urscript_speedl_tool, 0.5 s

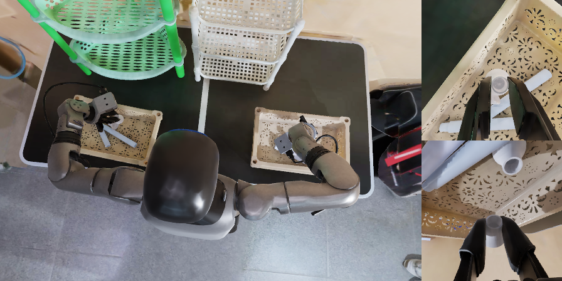R 327 810 221, 45 87 20, -41 1 91, 17. L -303 835 288, 46 86 19, 42 -2 -91, 17. Camera 920, 2 97 24, 100 -2 0

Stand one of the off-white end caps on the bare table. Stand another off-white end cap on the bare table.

speedl(in_tool([0.000, 0.000, 0.001, 0.00, 0.00, 0.00]), a=5) # right
rq_move(255) # right
speedl(in_tool([0.001, -0.001, -0.002, 0.00, 0.00, 0.00]), a=5) # left
rq_move(255) # left
